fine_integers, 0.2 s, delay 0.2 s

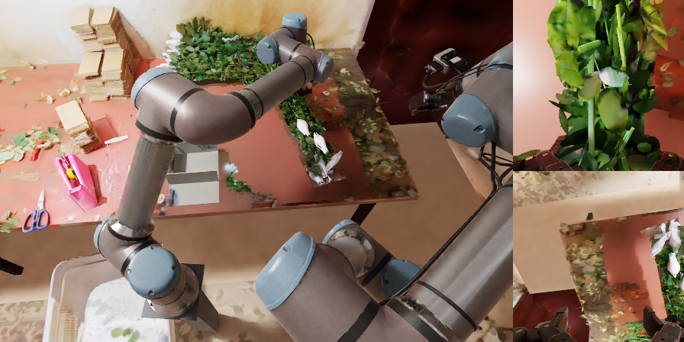R 367 -360 434, 48 -1 -88, 1 100 0, 87. L 651 -46 166, -16 -6 -99, 35 -94 0, 86. Camera -180 42 960, 55 3 -83, 5 -100 0
36741,-35998,43416,183,26406,-43,8691,65117,-4553,16623,30492,5559,-2590,8597

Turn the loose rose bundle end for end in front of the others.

36741,-35997,43421,183,26406,-43,8760,66737,-2573,16715,31261,1073,-2801,6967
